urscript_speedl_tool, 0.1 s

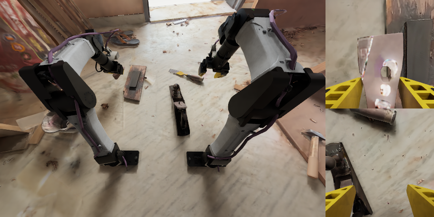R 251 387 362, 0 100 10, 99 1 -13, 69. L -299 456 451, 4 94 33, 99 0 -12, 47. Camera 570, 0 92 39, 100 0 0

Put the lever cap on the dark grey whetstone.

speedl(in_tool([0.000, 0.000, 0.000, 0.00, 0.00, 0.00]), a=5) # right
rq_move(66) # right
speedl(in_tool([0.003, 0.160, 0.073, 0.00, -0.02, -0.03]), a=5) # left
rq_move(246) # left
